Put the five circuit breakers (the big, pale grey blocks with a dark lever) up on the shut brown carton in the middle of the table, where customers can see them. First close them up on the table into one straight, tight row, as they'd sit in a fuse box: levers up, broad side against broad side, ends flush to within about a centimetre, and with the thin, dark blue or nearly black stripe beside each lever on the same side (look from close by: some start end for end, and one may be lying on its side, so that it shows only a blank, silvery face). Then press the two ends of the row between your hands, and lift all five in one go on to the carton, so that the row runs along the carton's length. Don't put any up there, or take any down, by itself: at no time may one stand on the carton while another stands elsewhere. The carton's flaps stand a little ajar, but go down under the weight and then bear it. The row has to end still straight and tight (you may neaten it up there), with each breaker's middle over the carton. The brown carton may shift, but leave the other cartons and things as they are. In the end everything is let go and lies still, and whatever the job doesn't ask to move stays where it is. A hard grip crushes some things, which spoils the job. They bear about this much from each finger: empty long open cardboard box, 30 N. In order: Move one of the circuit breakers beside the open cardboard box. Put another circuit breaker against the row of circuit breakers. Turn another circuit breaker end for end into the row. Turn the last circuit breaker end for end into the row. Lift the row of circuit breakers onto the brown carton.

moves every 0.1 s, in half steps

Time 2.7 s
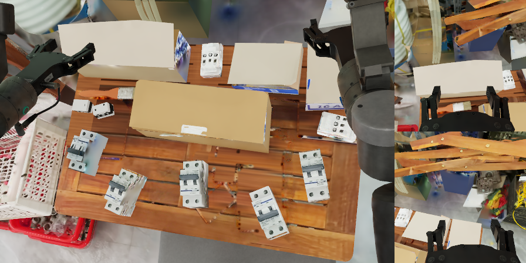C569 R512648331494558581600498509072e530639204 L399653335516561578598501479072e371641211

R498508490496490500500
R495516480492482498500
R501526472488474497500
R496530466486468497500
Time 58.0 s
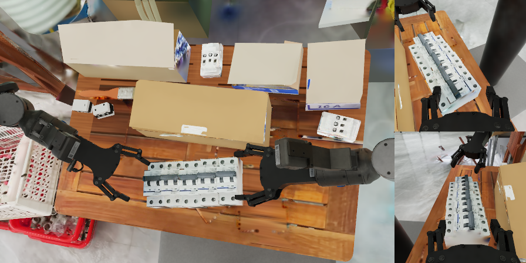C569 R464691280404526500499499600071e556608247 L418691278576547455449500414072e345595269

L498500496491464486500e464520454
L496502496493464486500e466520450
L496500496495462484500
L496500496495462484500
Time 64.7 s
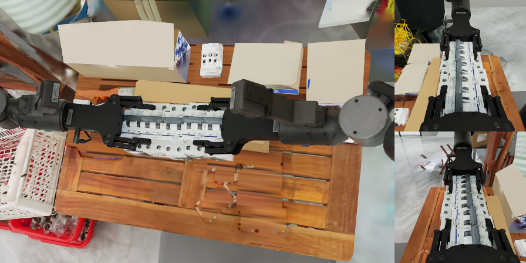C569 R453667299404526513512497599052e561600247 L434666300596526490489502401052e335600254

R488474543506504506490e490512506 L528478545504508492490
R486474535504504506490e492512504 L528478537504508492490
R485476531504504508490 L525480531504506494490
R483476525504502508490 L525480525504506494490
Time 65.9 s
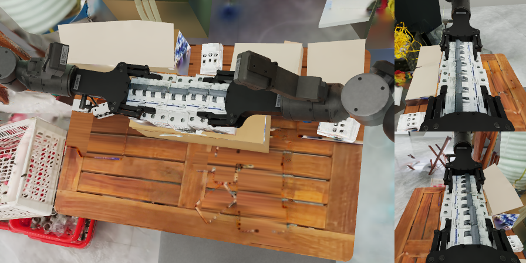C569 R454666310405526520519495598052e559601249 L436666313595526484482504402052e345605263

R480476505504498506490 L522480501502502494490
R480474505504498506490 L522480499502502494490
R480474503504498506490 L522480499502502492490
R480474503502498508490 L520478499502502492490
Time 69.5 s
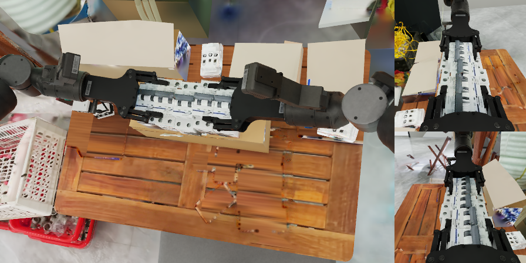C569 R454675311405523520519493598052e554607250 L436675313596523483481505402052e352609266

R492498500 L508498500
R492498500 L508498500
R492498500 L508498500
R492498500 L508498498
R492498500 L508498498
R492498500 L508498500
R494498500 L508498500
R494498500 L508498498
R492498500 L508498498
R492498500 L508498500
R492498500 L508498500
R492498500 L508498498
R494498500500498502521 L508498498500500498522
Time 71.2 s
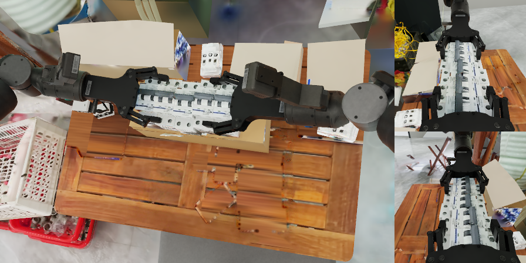C569 R454675311405523520519493598071e554607250 L436675313596523483482505402072e352610266

R492498498 L508498498
R492496498 L508498498
R500496498 L500498500
R508494496 L494496500
R520482493 L482484503
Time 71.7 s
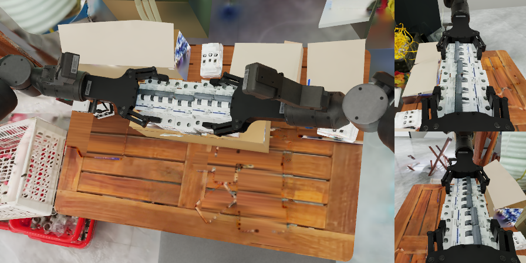C569 R455674310405523519518494598071e555606250 L435674313596522483481505402072e351609266

R532474497 L470474505
R544458496502500496500 L453460512502500506500
R554448493502500490500 L443450515504500510500
R566438493503500480500 L431440517511500520500
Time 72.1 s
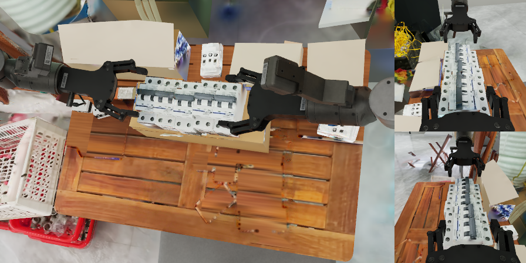C569 R465667308406529519518493598071e563598244 L426666315594528483481506402072e344602264

R568434491503500470500 L427438515513500529500
R558438491503500474500 L437438517513498525500
R544446492503500480500 L451448512511500520500
R524470497502500490500 L472472505506500510500
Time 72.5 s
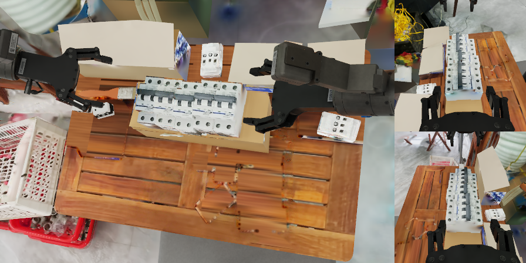C569 R476657306413545520517489598071e571587236 L415656317589544486479510403072e335591259

R506484502 L490488504e494482500
Le500490504
L496500500
hold
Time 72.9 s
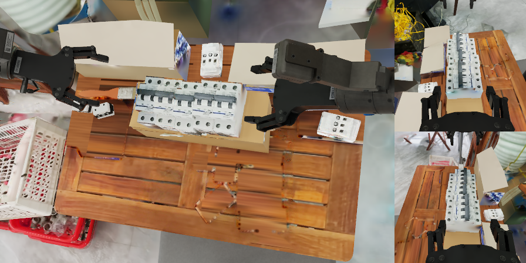C569 R476656306413545520517489598071e571586235 L414656317588545486479510403072e334589259

hold
hold
hold
hold
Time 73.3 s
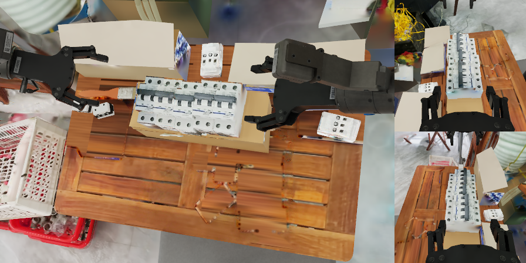C569 R476656306413545520517489598071e571586235 L414656317588545486479510403072e334589259

hold
hold
hold
hold
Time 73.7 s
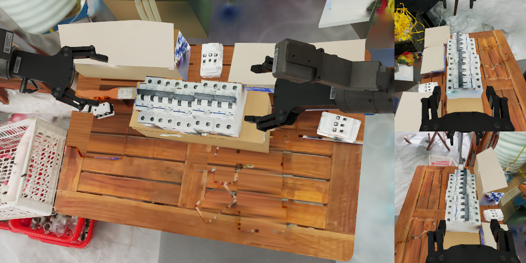C569 R476656306413545520517489598071e571586235 L414656317588545486480510403072e334589259

hold
hold
hold
hold
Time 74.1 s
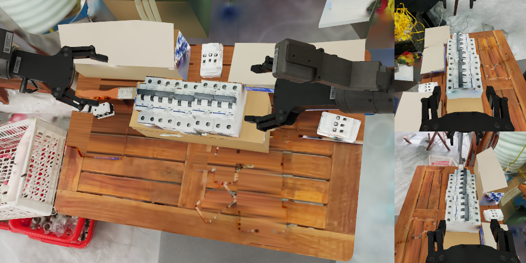C569 R476656306413545520517489598071e571586235 L414656317588545486480510403072e334589259

done
